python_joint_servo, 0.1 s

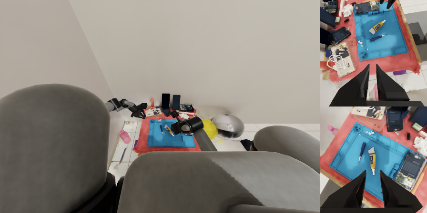R joints 21 17 -26 -140 -11 82 -15, 412 -40 97, 41 31 -86, 49 -87 -8, 35. L joints -33 46 -44 -74 4 -15 -69, 500 184 114, -11 -60 -79, -98 18 -1, 16. Torso joints 256. Base. Camera 64 61 667, 71 0 -71, 0 -100 0
right.servo_j([0.358, 0.305, -0.458, -2.437, -0.193, 1.430, -0.267])
right.gripper.move(0.035)
left.servo_j([-0.584, 0.806, -0.760, -1.287, 0.079, -0.257, -1.209])
left.gripper.move(0.016)
torso.move(0.256)
base.move(0.000, 0.000, 0.000)

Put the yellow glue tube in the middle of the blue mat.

finish()
